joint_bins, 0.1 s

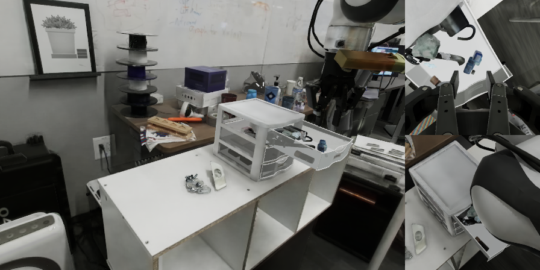R joints 15 5 -26 -122 1 125 21, 529 -101 195, -5 0 -100, -55 -83 3, 41. Camera 272 515 393, 70 -59 -40, -61 -79 7

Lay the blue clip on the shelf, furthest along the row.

128 127 128 126 128 131 141 117
